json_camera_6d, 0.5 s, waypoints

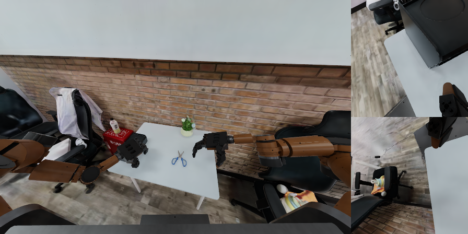R 232 277 637, 19 96 19, 43 10 -90, 131, tips -94 -51 164, -165 -191 132, -143 -215 127, -37 -90 44, -19 -109 35. L -287 323 776, -14 80 59, 3 -59 81, 76, tips -96 70 153, -122 148 154, -97 167 151, -37 90 42, -19 109 35. Base. Camera 743, 0 -82 -57
{"right": {"position": [0.232, 0.277, 0.637], "rotation": [0.885, -0.248, 0.394, 0.427, 0.095, -0.899], "gripper": 0.131, "thumb": [-0.094, -0.051, 0.164], "index": [-0.165, -0.191, 0.132], "middle": [-0.143, -0.215, 0.127], "ring": [-0.037, -0.090, 0.044], "little": [-0.019, -0.109, 0.035]}, "left": {"position": [-0.287, 0.323, 0.776], "rotation": [-0.990, -0.126, -0.057, 0.028, -0.590, 0.807], "gripper": 0.076, "thumb": [-0.096, 0.070, 0.153], "index": [-0.122, 0.148, 0.154], "middle": [-0.097, 0.167, 0.151], "ring": [-0.037, 0.090, 0.042], "little": [-0.019, 0.109, 0.035]}, "base": [0.000, 0.000, 0.000]}

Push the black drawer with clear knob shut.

{"right": {"position": [0.232, 0.277, 0.637], "rotation": [0.885, -0.248, 0.394, 0.427, 0.095, -0.899], "gripper": 0.131, "thumb": [-0.094, -0.052, 0.164], "index": [-0.165, -0.191, 0.133], "middle": [-0.144, -0.215, 0.126], "ring": [-0.037, -0.090, 0.043], "little": [-0.019, -0.109, 0.034]}, "left": {"position": [-0.293, 0.315, 0.774], "rotation": [-0.989, -0.131, -0.063, 0.027, -0.594, 0.804], "gripper": 0.075, "thumb": [-0.095, 0.070, 0.152], "index": [-0.122, 0.149, 0.154], "middle": [-0.097, 0.167, 0.151], "ring": [-0.037, 0.090, 0.043], "little": [-0.018, 0.109, 0.035]}, "base": [0.000, 0.000, 0.000]}
